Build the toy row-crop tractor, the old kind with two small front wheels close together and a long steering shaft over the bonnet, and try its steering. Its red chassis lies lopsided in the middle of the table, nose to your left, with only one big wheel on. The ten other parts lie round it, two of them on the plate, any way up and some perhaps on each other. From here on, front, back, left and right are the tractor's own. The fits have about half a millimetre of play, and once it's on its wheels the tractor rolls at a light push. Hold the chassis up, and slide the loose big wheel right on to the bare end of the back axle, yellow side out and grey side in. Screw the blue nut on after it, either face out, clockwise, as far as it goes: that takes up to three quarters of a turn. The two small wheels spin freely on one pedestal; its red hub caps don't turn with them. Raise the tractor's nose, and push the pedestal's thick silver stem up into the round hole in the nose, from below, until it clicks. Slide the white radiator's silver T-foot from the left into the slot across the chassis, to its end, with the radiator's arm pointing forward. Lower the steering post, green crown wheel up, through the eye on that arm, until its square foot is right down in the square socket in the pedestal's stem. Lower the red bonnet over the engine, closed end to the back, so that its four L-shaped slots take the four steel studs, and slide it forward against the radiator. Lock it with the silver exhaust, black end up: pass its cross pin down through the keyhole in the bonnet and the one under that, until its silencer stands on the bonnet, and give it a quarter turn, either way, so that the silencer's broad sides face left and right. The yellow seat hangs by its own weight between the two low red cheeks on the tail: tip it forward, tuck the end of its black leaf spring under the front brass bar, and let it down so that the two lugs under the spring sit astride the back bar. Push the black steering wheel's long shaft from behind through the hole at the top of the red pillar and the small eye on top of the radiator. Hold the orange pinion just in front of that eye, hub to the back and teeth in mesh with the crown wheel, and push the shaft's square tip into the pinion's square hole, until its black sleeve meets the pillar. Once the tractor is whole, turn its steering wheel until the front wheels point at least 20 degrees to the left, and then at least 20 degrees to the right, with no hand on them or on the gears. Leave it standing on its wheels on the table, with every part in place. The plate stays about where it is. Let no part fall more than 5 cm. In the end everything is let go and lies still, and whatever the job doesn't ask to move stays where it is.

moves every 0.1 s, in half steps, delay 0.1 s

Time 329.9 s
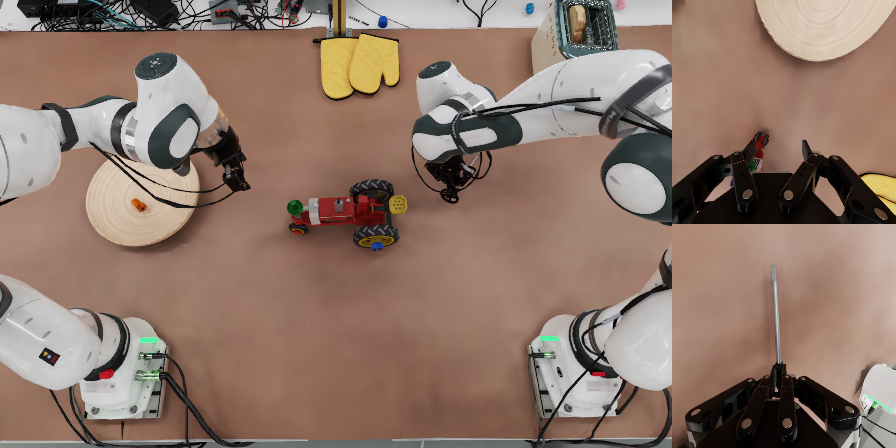C569 R576749367531589466575455452012e606609315 L442718363518598497483506598077e379589278

R507488492 L334544538506554506500
R507488492 L330544531505554509500
R507488492 L327548526505554509500
R505488493 L326554506503554510500
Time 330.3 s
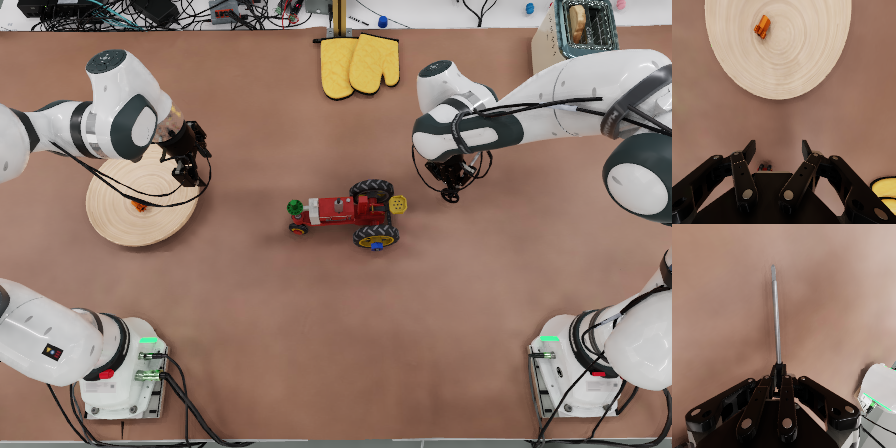C569 R576748367532588466575455452012e607608315 L417723368516599495510503599077e375589279

R504488495 L324558491500552509500
R503492496 L324558473500550509500
R502494499 L325556463500550509500
L343550458502550508500
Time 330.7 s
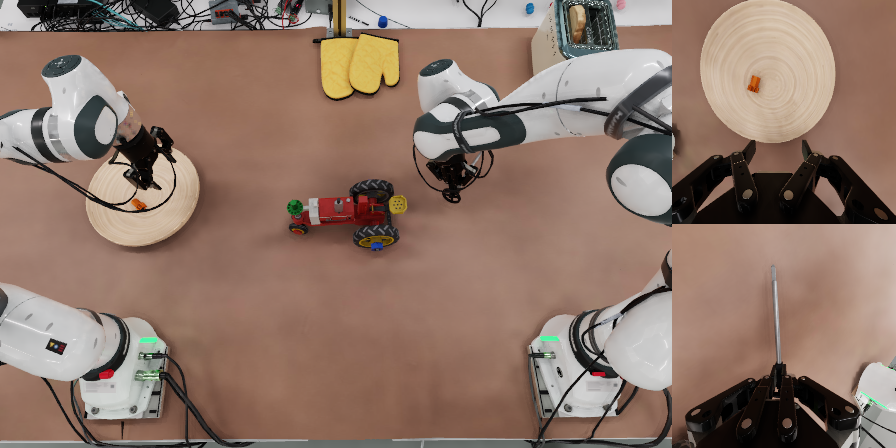C569 R577747366532588465575454452012e607608314 L390729367512599492535503593077e371590280

L362546459502548508500
L402536471504540507500
L433526482506532506500
L464518492506522506500
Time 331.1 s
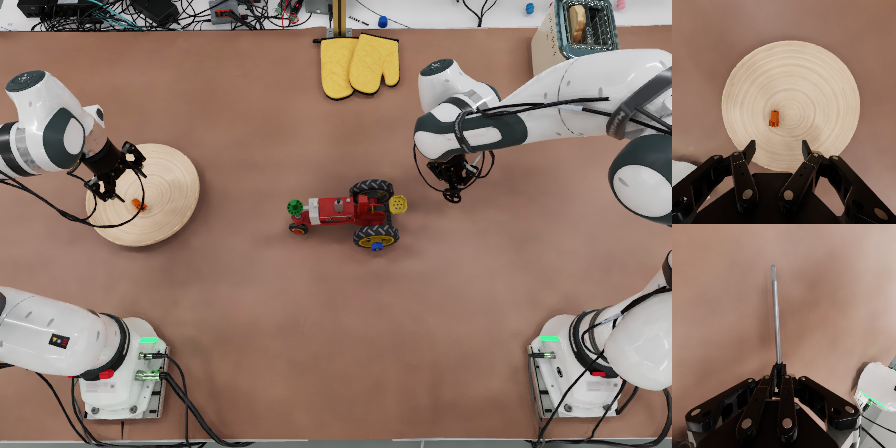C569 R577747366532588465575454452012e607607314 L371734361509599489554504584077e369590280

L478514498506514506500
L487512500506510506500
L487512500506506506500
L487512500504506507500
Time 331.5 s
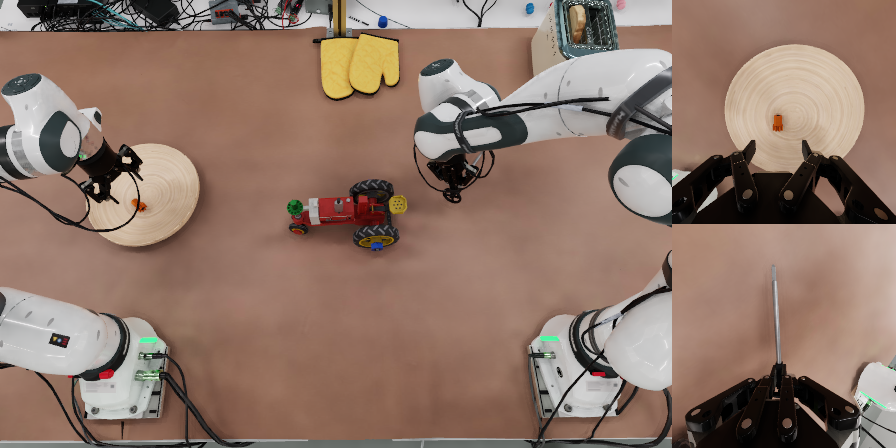C569 R577747366532588465575454452012e607607314 L369735361508599489559504581077e368590280

L488510500503504505500
L491510500
L493508499
L496506500
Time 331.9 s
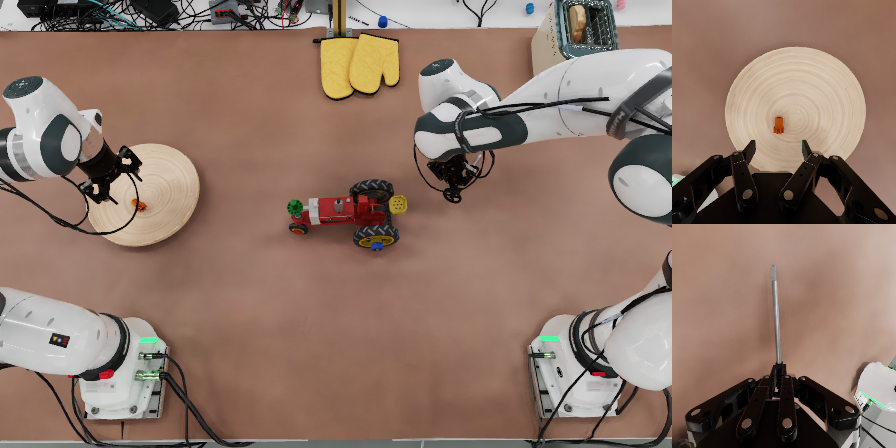C569 R577747366532588465575454452012e607607314 L368736361506599490561504579077e368590280

L498504501
hold
hold
hold
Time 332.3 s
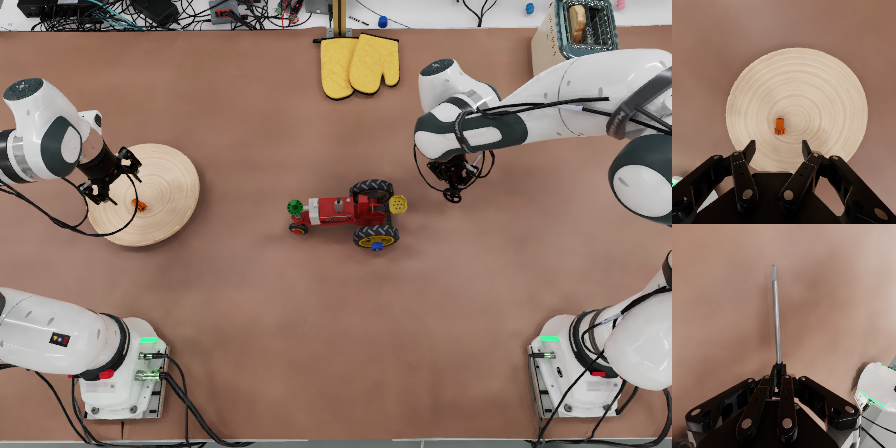C569 R577747366532588465575454452012e607607314 L367737361506599491561504579077e368590280

hold
hold
L499498503
L500498504
L500498504
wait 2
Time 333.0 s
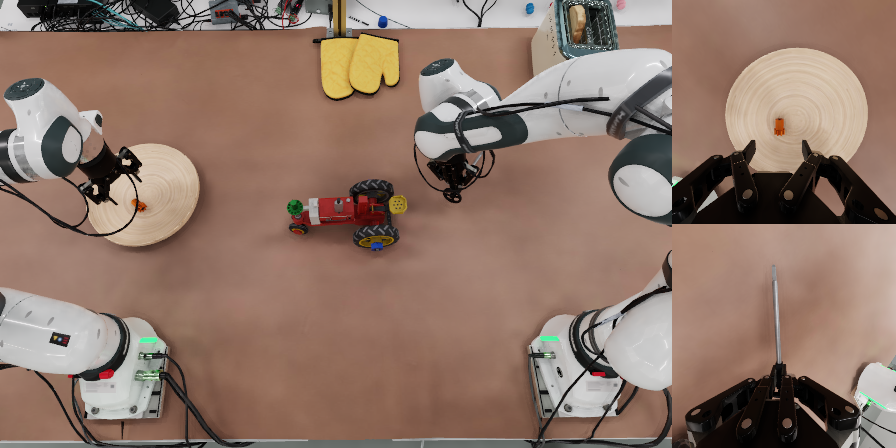C569 R577747366532588465575454452012e607607314 L367737361506599491561504579077e368590281

hold
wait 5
L497504499498502501506
L494508501499502503506
L486522503496502505506
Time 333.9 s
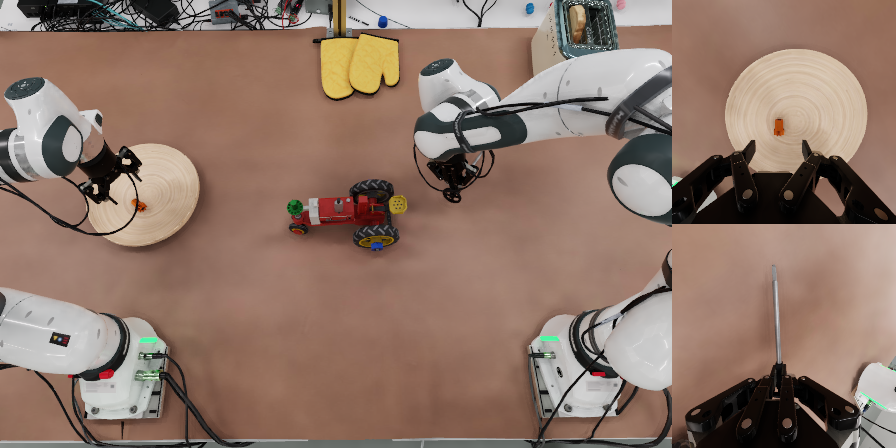C569 R577747366532588465575454452012e607607314 L367737361506599490561504579080e369590282

L479534503495504507500
L479552500495504507500
L483568498497504506500
L487572498
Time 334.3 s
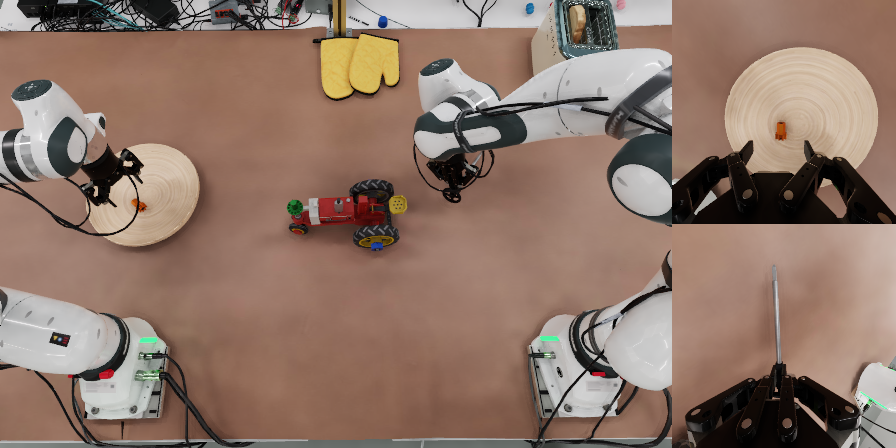C569 R577747366532588465575454452012e607607314 L365741361503599488561508579083e370591286

L494572501
L499558503
L502542508504504498500
L501524511505502497500
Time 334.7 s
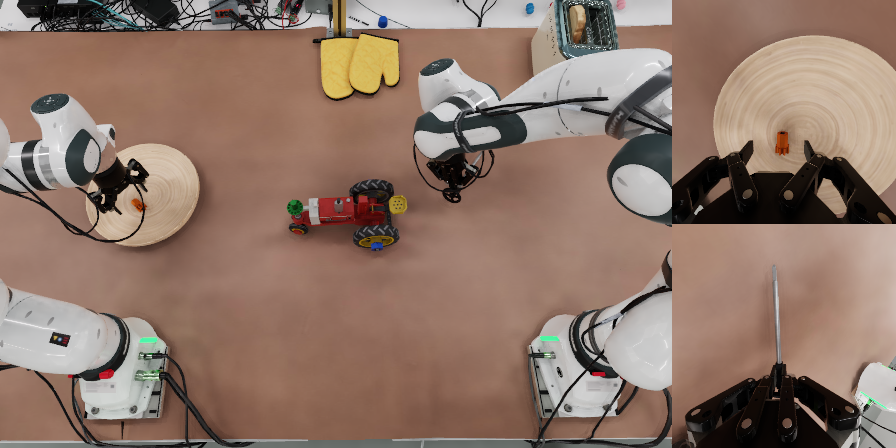C569 R577747366532588465575454452012e607607314 L364751360500599486561511579083e372593296

L501512511507502496500
L501504506504502495500
L500500504504502495500
L502498504504502495500
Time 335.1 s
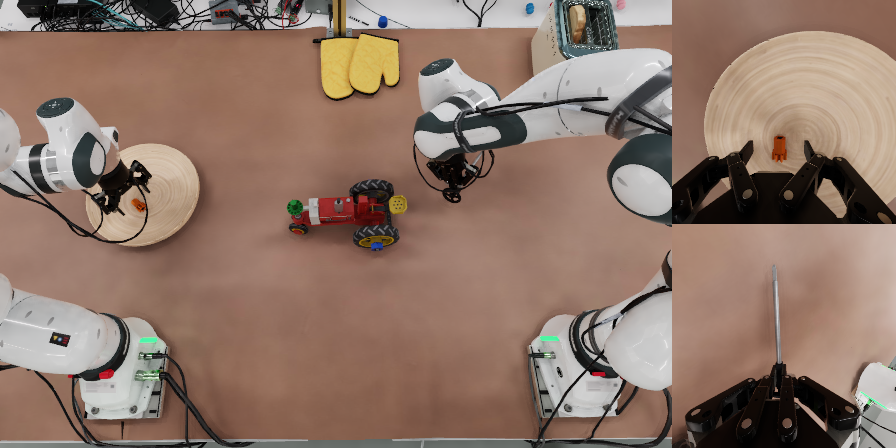C569 R577747366531588465575454452012e607607314 L364754361500599487561510579083e373595300

L500498504504502495500
L499498503504504495500
L500500500
hold
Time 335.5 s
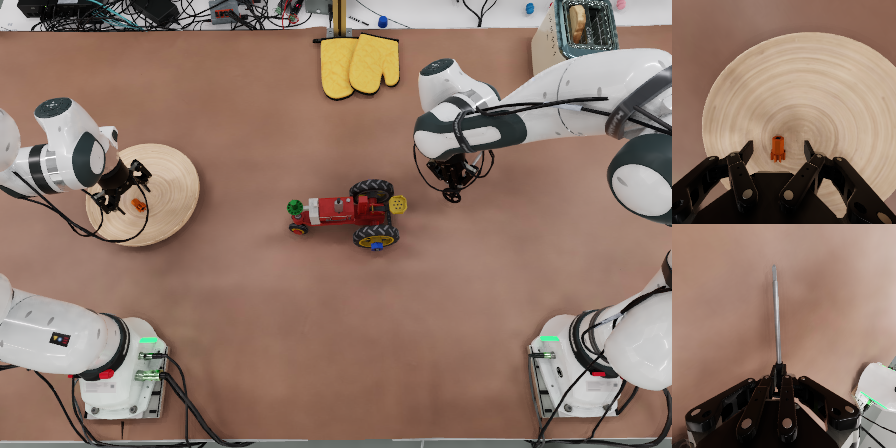C569 R577747366531588465575454452012e607607314 L364754361502599488561508578083e373595300

hold
L500500496
L500500496
L500500496
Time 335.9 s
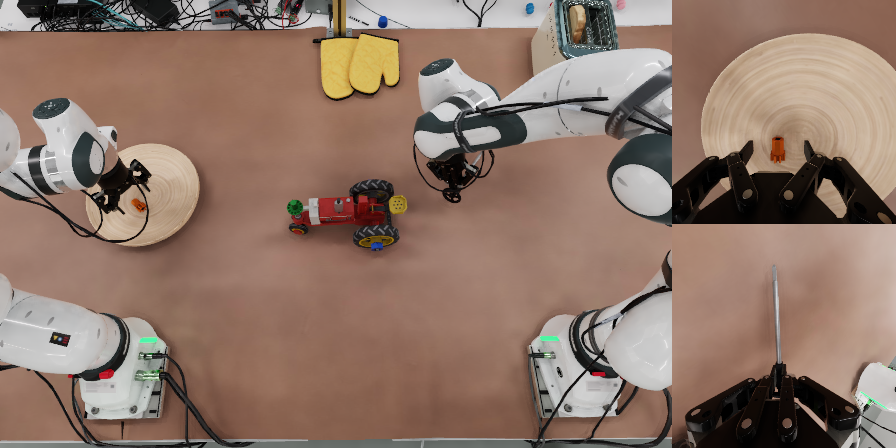C569 R577747366531588465575454452012e607607314 L364754362502599489562507578083e373595300

hold
hold
hold
hold
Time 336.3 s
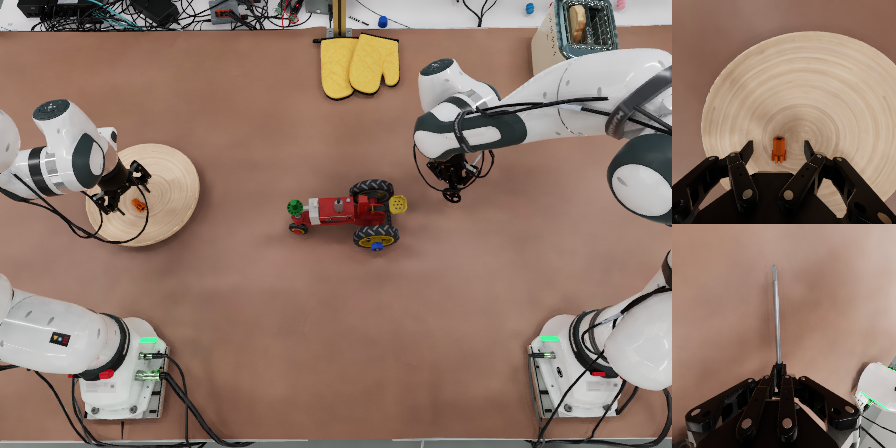C569 R577747366531588465575454452012e607607314 L364754361502599489562507578083e373595300

hold
L501496502500500500460
L501496502500500500460
L501496502500500500460
L501496502500500500460
